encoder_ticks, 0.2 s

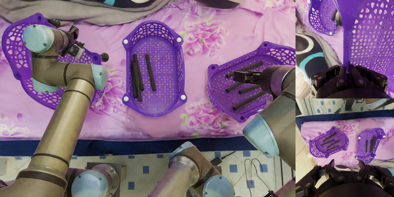R joints 44 -127 112 -95 -71 -41, 369 -294 430, 45 1 -89, 1 100 2, 88. L joints 87 -91 117 -145 -86 -60, 570 347 261, 48 4 -88, -75 53 -39, 5. Camera 121 13 1039, 26 2 -96, 3 -100 -2
2546,606,3320,971,1242,1576,88,3033,1014,3374,399,1065,1364,5

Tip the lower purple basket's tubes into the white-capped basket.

2546,606,3320,971,1242,1576,88,3065,1102,3322,467,1149,1309,1
